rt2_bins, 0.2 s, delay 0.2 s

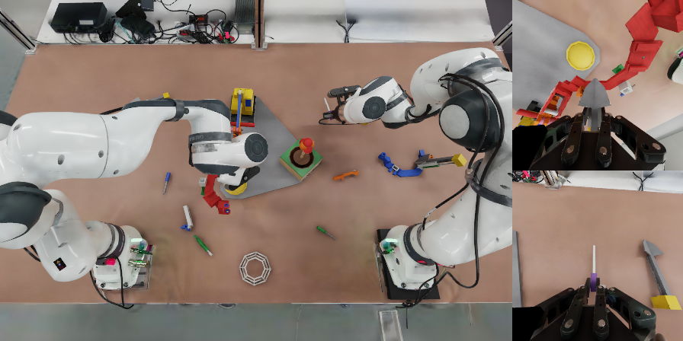R 543 -305 51, 47 11 -87, 20 -98 -1, 12. L 276 168 187, 26 41 -88, -63 76 16, 26. Camera -83 20 1058, 34 0 -94, 0 -100 0

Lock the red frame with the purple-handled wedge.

0 128 128 128 128 128 128 254 128 128 128 128 128 128 254
